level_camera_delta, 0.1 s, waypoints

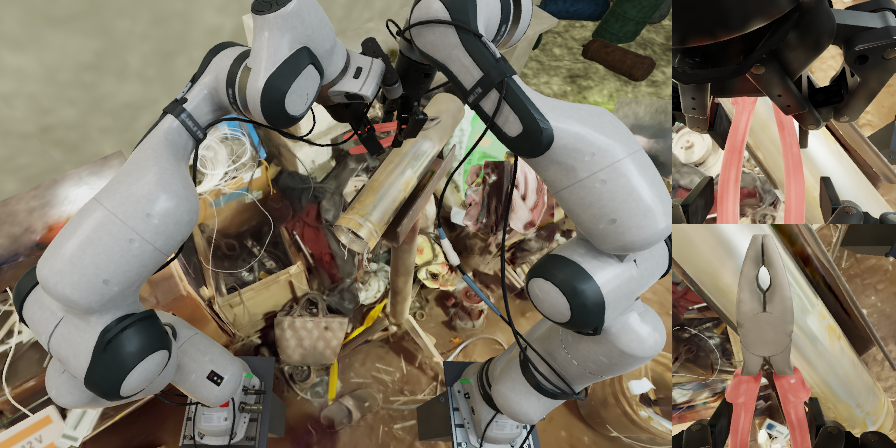R 112 586 564, -19 97 -14, 32 -7 -94, 57. L 74 581 547, 44 89 15, 31 0 -95, 77. Camera 1195, 0 86 51, 100 0 0

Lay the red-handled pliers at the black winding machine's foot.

R500500500500500500460 L497502500502499501460
